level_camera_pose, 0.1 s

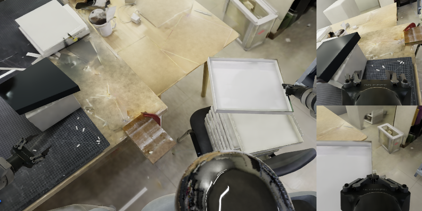R 539 944 621, -7 67 74, 100 9 2, 2. L -426 916 352, 29 58 76, 73 38 -56, 62. Camera 1115, 0 88 48, 100 0 0
R635736405493567574600509502002 L393729338529558576573538444062

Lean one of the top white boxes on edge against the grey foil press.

R629734410492567574599510501000 L400726342529557577570543442061
